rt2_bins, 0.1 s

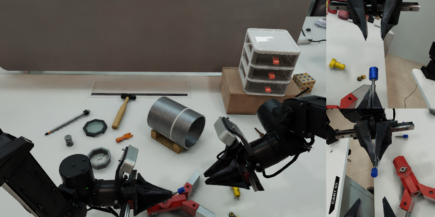R 292 -97 148, -15 86 -49, 94 -3 -33, 22. L 276 -3 108, -1 -100 1, -94 2 35, 4. Camera -43 1 606, 77 0 -63, 0 -100 0

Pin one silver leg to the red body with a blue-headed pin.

0 127 135 125 128 128 128 188 128 128 128 128 128 128 255
